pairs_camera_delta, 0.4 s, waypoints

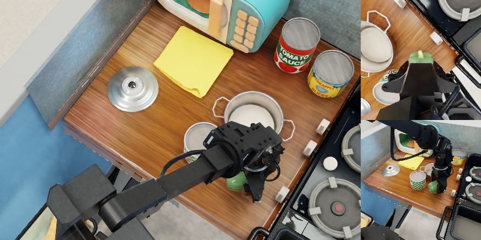R 105 90 833, 1 40 92, 17 90 -40, 43. Camera 840, 0 -41 -91

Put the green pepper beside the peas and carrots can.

position x=+0 y=+10 z=+17 rotation rx=-0.9 ry=-0.7 rz=+0.8 grip=-43
